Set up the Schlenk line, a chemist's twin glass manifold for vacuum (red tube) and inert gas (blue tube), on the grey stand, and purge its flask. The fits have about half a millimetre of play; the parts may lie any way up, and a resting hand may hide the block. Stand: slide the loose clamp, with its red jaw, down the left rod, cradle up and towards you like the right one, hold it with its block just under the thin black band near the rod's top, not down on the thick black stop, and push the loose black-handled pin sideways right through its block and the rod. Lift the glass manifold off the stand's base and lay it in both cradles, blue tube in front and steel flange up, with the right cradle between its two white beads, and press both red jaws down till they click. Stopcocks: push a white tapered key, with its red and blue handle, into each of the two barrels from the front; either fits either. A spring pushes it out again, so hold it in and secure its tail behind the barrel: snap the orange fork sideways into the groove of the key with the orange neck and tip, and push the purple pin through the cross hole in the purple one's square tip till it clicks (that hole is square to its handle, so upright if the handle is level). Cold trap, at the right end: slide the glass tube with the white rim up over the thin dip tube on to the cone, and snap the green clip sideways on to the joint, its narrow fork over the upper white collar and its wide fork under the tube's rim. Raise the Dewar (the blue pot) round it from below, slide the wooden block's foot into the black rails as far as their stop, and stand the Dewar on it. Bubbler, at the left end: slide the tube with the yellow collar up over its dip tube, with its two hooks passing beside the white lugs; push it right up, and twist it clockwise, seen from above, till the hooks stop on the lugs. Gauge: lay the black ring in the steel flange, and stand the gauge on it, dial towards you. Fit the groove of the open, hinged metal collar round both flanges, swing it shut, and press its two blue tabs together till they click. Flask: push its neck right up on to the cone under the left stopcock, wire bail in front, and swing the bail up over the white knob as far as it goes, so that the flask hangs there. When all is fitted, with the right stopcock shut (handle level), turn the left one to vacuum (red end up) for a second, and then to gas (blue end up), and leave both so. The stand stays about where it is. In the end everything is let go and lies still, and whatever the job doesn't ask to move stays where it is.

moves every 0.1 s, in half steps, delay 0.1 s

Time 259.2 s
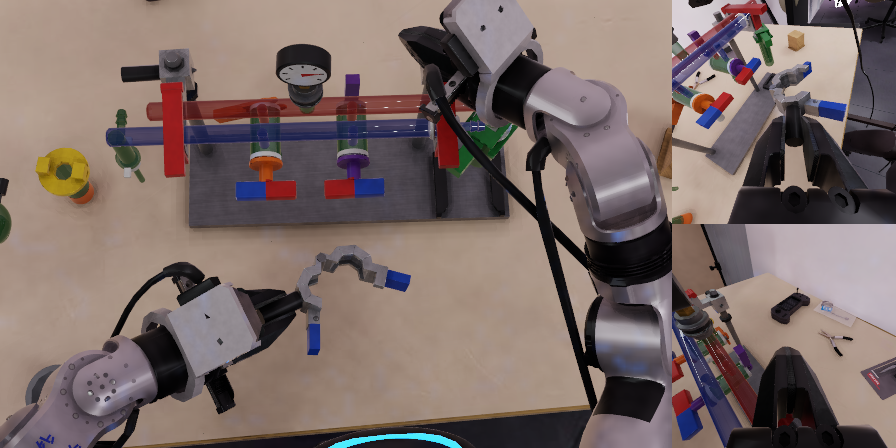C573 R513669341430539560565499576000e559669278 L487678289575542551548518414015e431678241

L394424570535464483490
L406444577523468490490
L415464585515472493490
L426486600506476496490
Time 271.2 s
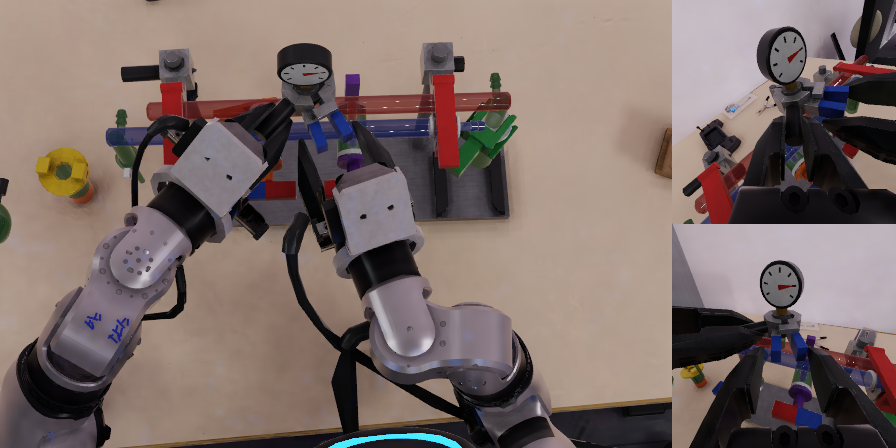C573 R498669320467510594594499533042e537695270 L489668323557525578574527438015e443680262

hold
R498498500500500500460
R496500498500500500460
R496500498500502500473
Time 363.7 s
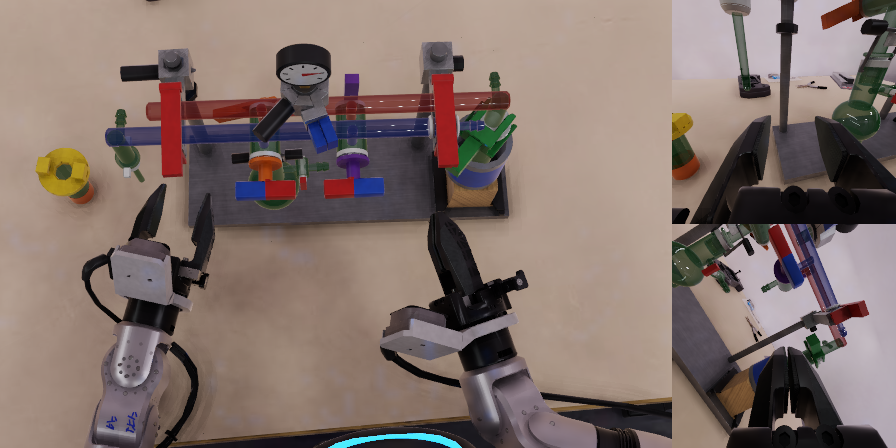C573 R524695311470489595550414506003e577695247 L462711322517498599599498483042e449705232

R592478505472514572500 L416522493498430504500
R592478505474514572500e521486433 L417520485500430504500
R592480505472514570500e515484435 L421518484500434504500
R594478505474514570500 L429516486498438504500
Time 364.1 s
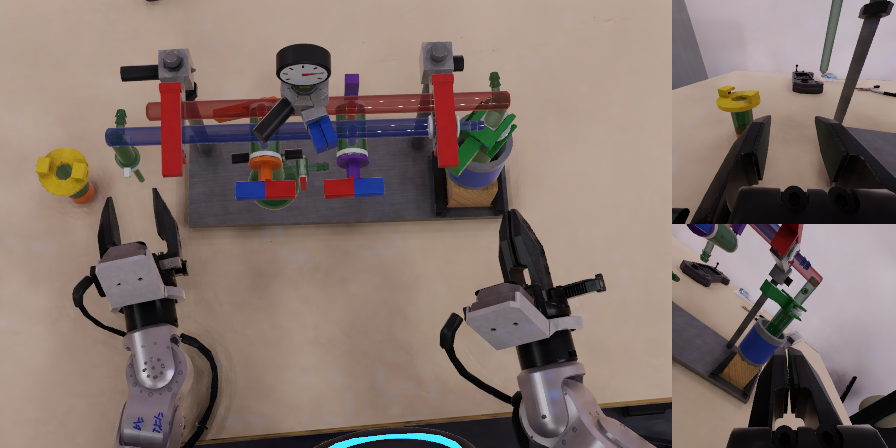C573 R543695311484500599584447513003e582691234 L446715321470499595595498530042e455708233

R590478505475512566500 L445510490500450504500
R586482505475512564500 L456510493500460504500
R572486506480512553500 L470508500500470504500
R560488503482510545500 L477504506500478504500
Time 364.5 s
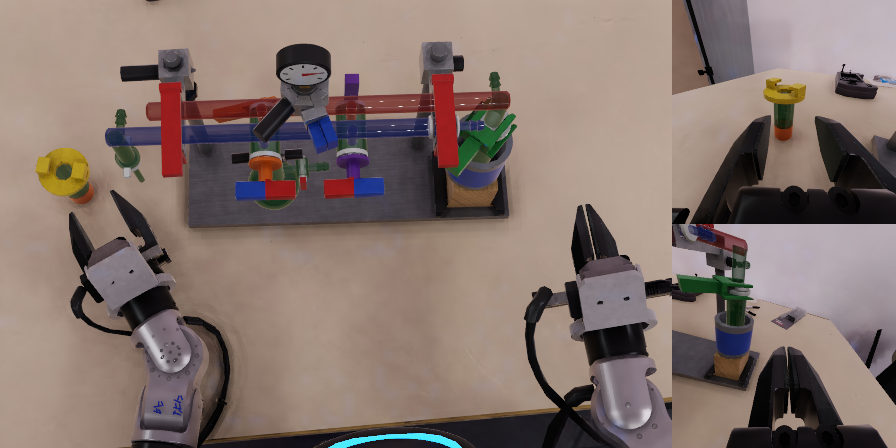C573 R557693312491509599597478511003e584688227 L438717320447499585585498553042e459710236

R542494501487506531500 L490502505498488504500
R532498501490504525500 L498502500498496504500
R518498499493502513500
R510500499495502508500 L506498500
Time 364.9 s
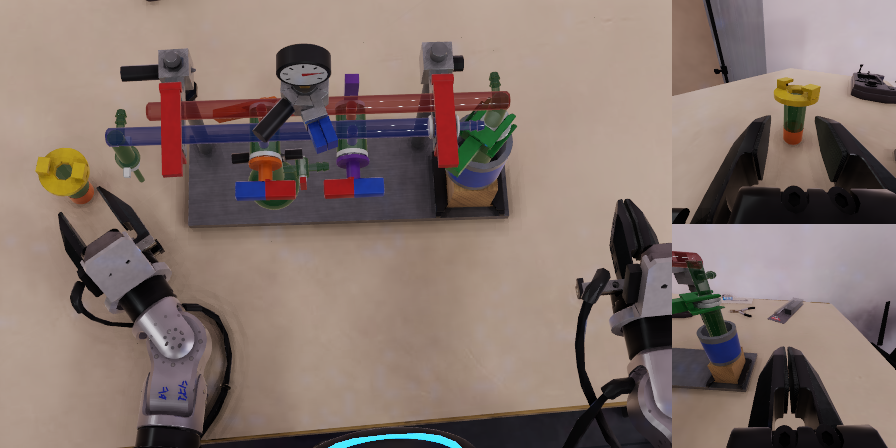C573 R564691312492514599600497508003e585687225 L436717321440500580580499560042e460710239

R504502498 L504498500
R502504498 L506498500
R502504498 L504498500
L504498500
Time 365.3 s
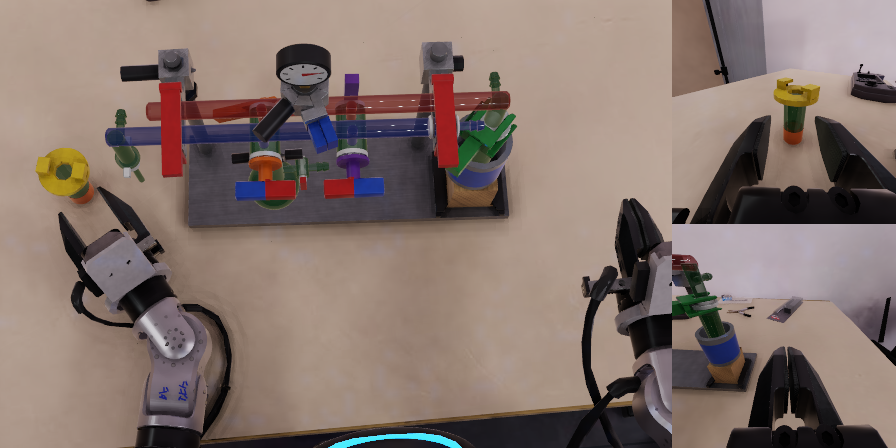C573 R564691312493515599600498508003e585686224 L436717321441499580580500559042e460710239

hold
hold
hold
hold
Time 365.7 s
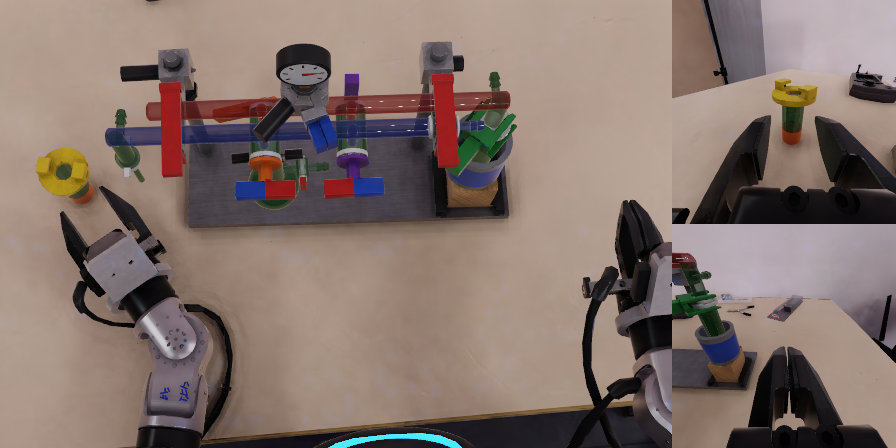C573 R565691312493516598600499508003e585686224 L436717321441499581581500559042e461709240

hold
L491508513
L484514525
L480518528500500502500
L485514515
L487514511
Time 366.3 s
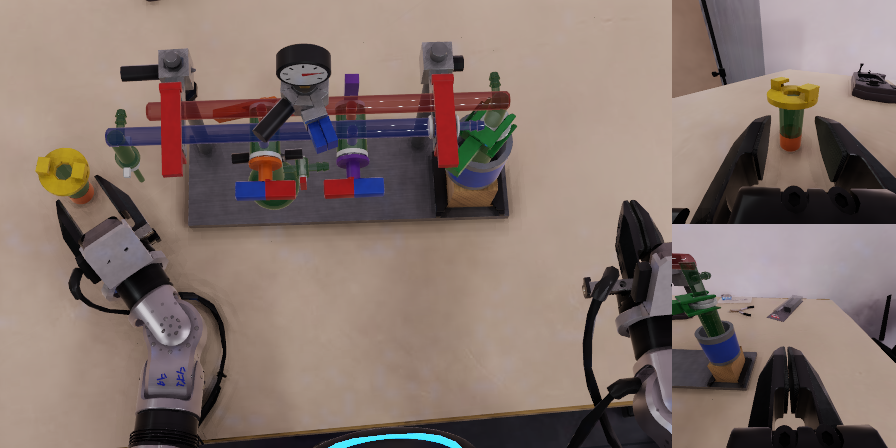C573 R565691312493516598600499507003e585686224 L434719324441498581581501559042e461708244

L489510513
L487508515
L489508513
L491506509
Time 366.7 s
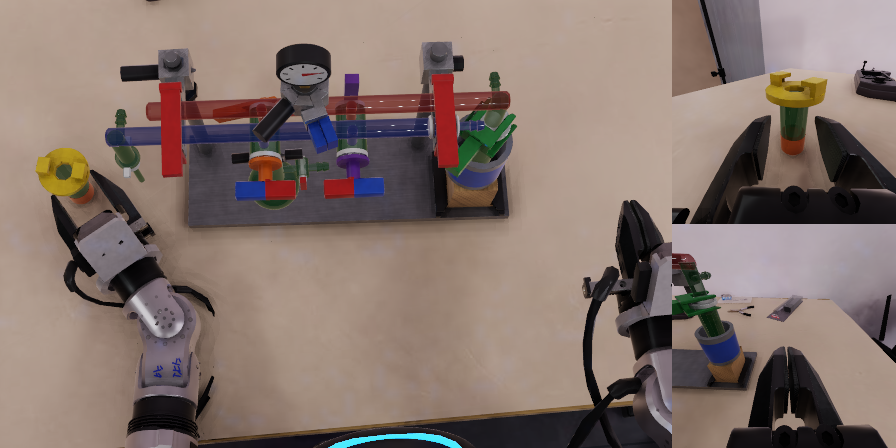C573 R565691312493516598600499507003e585686224 L432720327441498581581502559042e461707247

L491506509
L491508511
L491506511
L496506506
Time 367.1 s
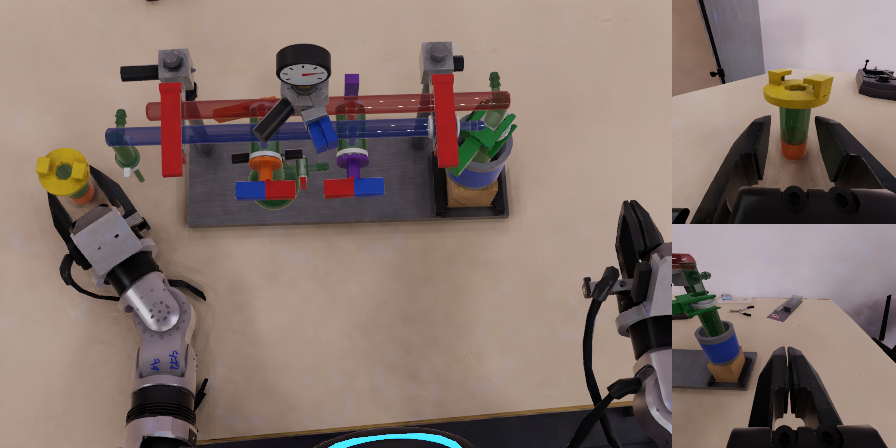C573 R565691312493516598600499507003e585686224 L431721328441498581581502559042e461706249

hold
hold
hold
hold
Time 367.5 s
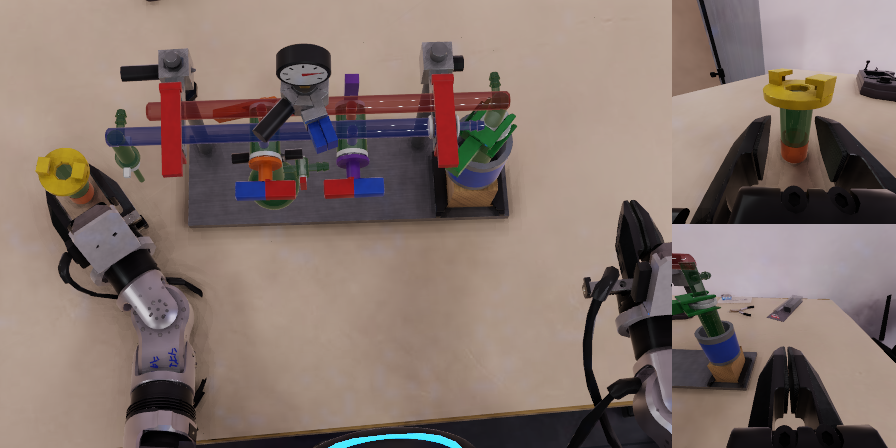C573 R565691312493516598600499507003e585686224 L431721329441497581581502559042e461706251

L500504502
L502506502500500496500
L502504500
L500504500
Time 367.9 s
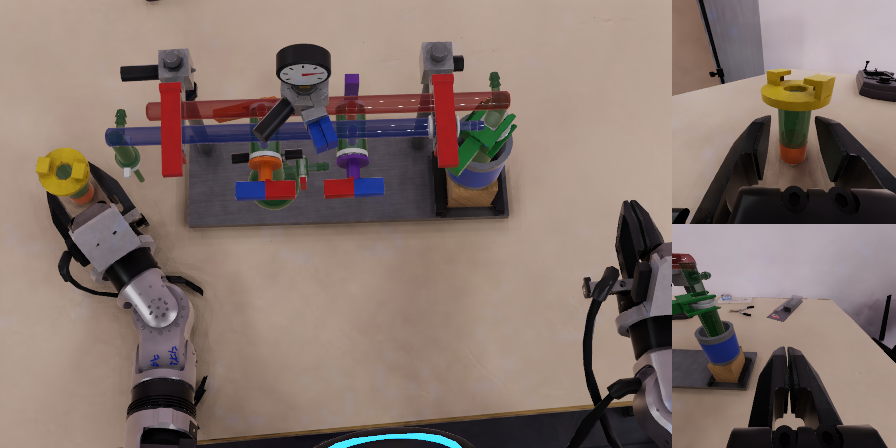C573 R565691312493516598600499507003e585686224 L431721329441497581581501559042e462705251

L502504500
L502504498
hold
hold
hold
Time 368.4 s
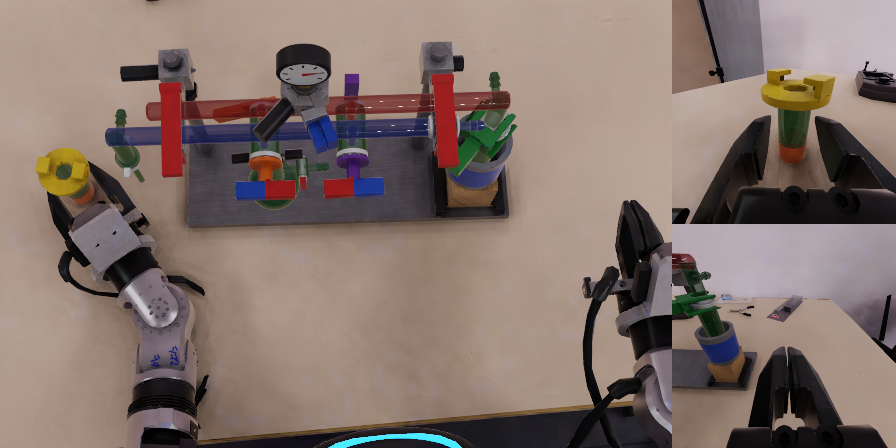C573 R565691312493516598600499507003e585686224 L431721329441497581581500559042e462706251

hold
L500502500498500500460
L500504500498500500460
L500502500498500500474
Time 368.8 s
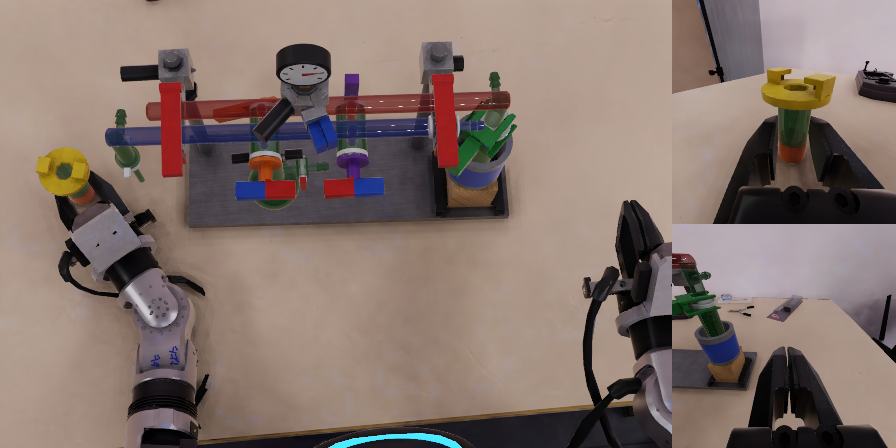C573 R565691312493516598600499507003e585686224 L431721329441498581581500559027e462706251

L498502500500500500474
L500502500500500500474
hold
hold
hold
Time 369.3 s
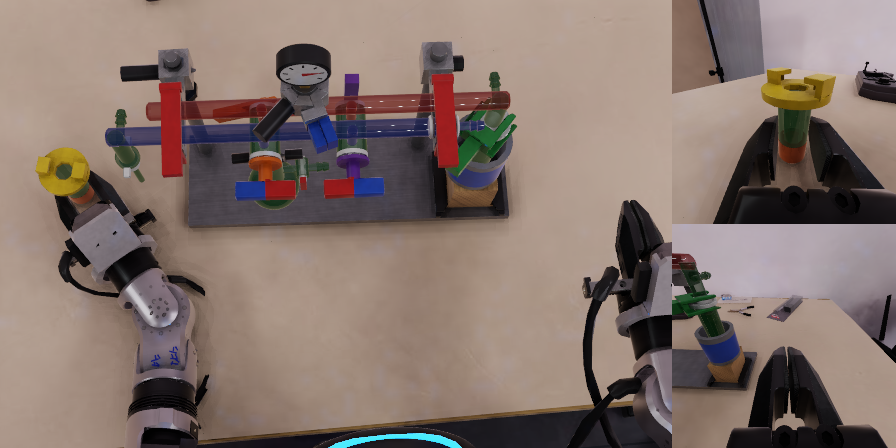C573 R565691312493516598600499507003e585686224 L431721329441497581581500559027e461706250

hold
L500486500
L498470500
L500444500
L498420504
L500428506510500503490
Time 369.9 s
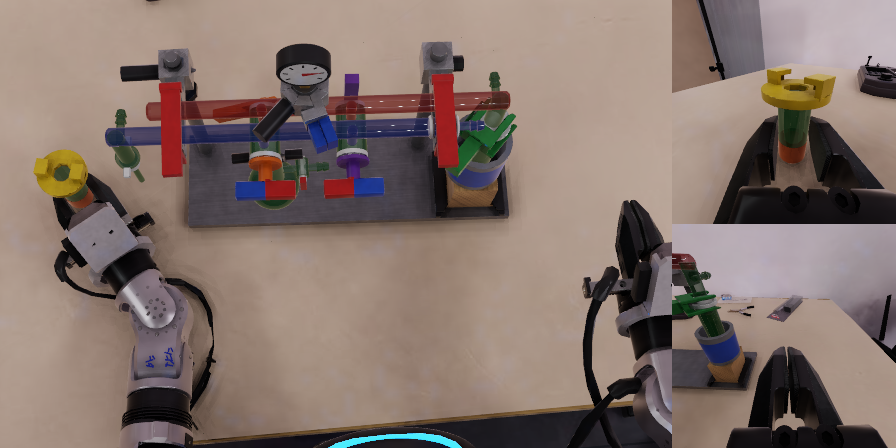C573 R565691312493516598600499507003e585686224 L431719328441502581581501559027e460707248

L502454506510500503490
L498474504508500503490
L498478504508500501490
L498476504508500501490
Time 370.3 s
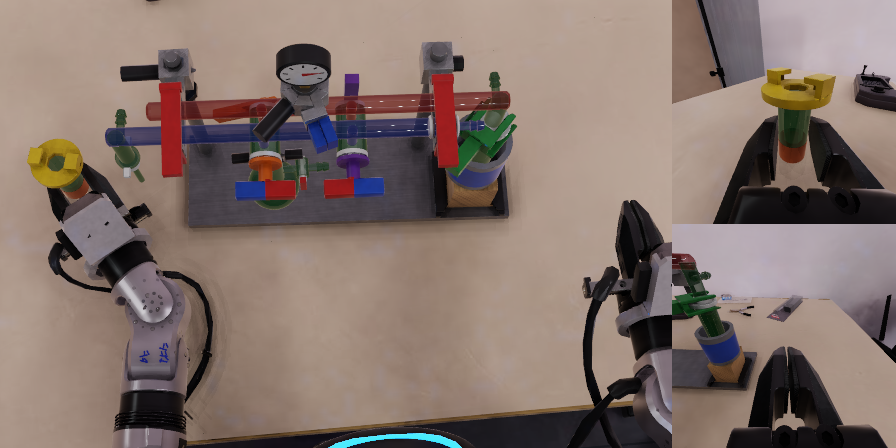C573 R565691312493516598600499507003e585686224 L431715328441501581581501559027e459706247

L496476504508500503490
L496480504506500502490
L496486502
L498490502
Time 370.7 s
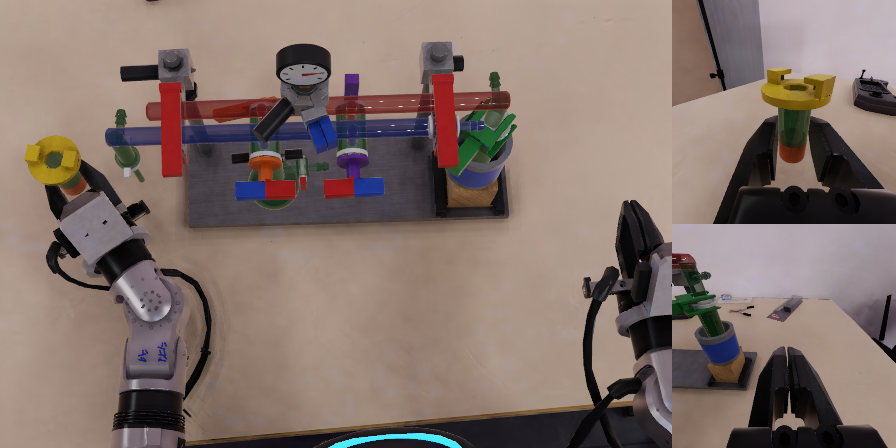C573 R565691312493516598600499507003e585686224 L431713329441499581581500559027e458706247

L498494500
hold
hold
hold
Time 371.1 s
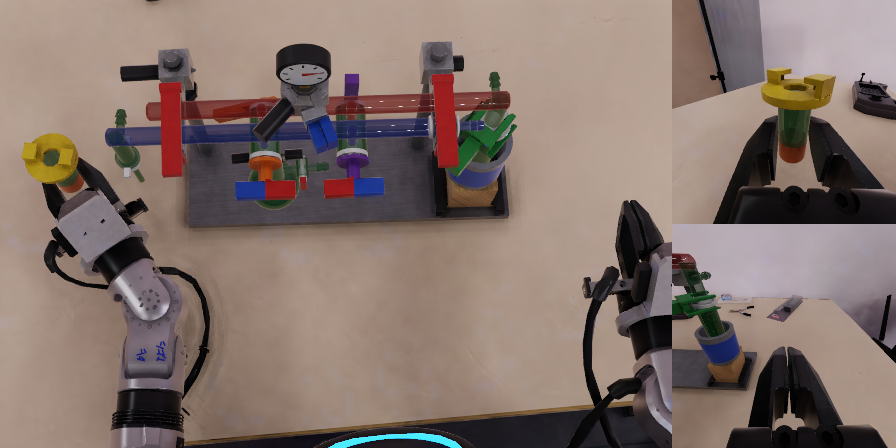C573 R565691312493516598600499507003e585686224 L431712329441498581581499559027e458706246

hold
L512502481500504500490
L521504464500508500490
L543500441500518500490
L556496430502526500490
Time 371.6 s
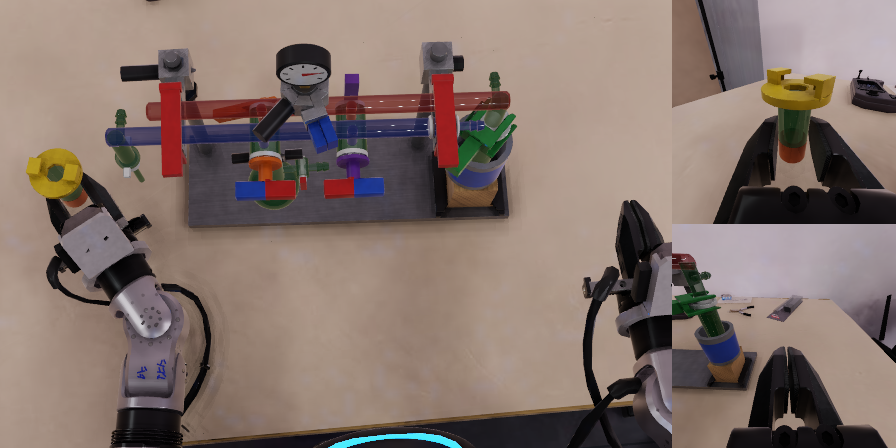C573 R565691312493516598600499507003e585686224 L433713322445499583583501555027e457708239

L580496430502536498490
L595496435502544498490
L591496463502544498490
L577496488502538498490
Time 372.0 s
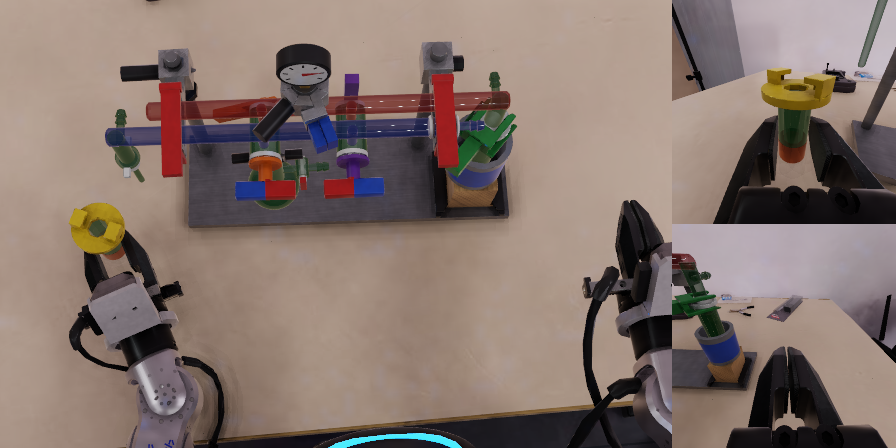C573 R565691312493516598600499507003e585686224 L447714310465499594594501535027e455709225

L552498504502526498490
L530506502500516498490
L512508501498506498490
L504508498
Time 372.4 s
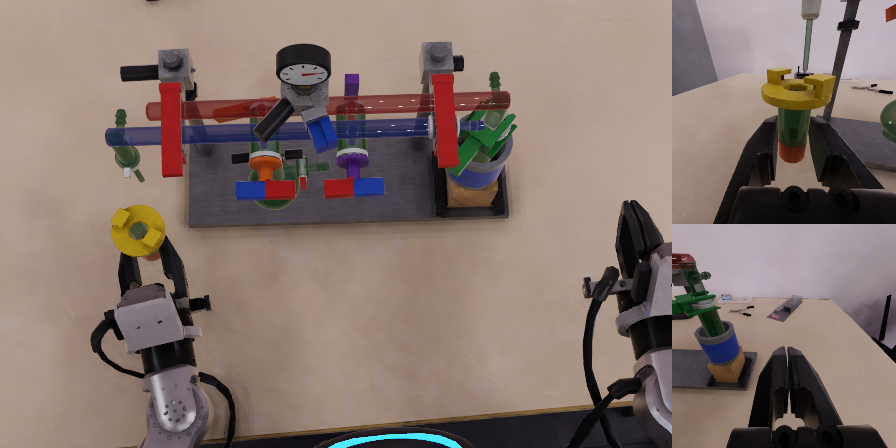C573 R565691312493516598600499507003e585686224 L454712311477497597597500523027e454708223

L500508498
L500508498
L500508498
L500508498
